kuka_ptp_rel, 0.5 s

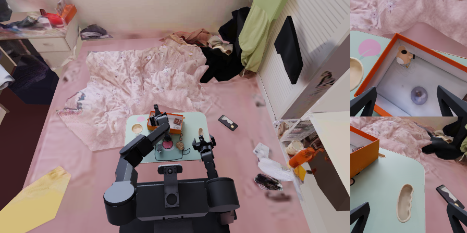R joints 4 11 5 -106 6 2 31, 442 -222 101, 94 1 -34, 12 -95 29, 99. L joints 52 -3 -63 62 40 67 -55, 611 74 108, 61 22 -76, 30 -95 -3, 73. Camera -150 -9 1304, 54 -3 -84, -7 -100 -1

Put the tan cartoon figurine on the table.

L: PTP_REL {A1 -1.32, A2 4.34, A3 7.96, A4 -13.20, A5 4.41, A6 -7.03, A7 12.58}
L: GRIP(54.5)
